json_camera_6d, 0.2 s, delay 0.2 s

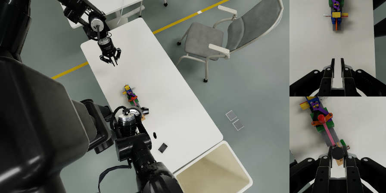R -40 68 654, 7 -11 99, 100 -6 -7, 20. L -192 -212 745, 13 50 86, -90 43 -12, 16. Camera 846, 0 -23 -97
{"right": {"position": [-0.040, 0.068, 0.654], "rotation": [-0.065, -0.992, -0.105, 0.996, -0.057, -0.073], "gripper": 0.020}, "left": {"position": [-0.192, -0.212, 0.745], "rotation": [0.427, 0.754, -0.500, -0.895, 0.430, -0.115], "gripper": 0.016}}

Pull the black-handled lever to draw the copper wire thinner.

{"right": {"position": [-0.024, 0.098, 0.645], "rotation": [-0.024, -0.963, -0.269, 1.000, -0.024, -0.003], "gripper": 0.005}, "left": {"position": [-0.192, -0.212, 0.745], "rotation": [0.427, 0.754, -0.498, -0.895, 0.431, -0.115], "gripper": 0.016}}
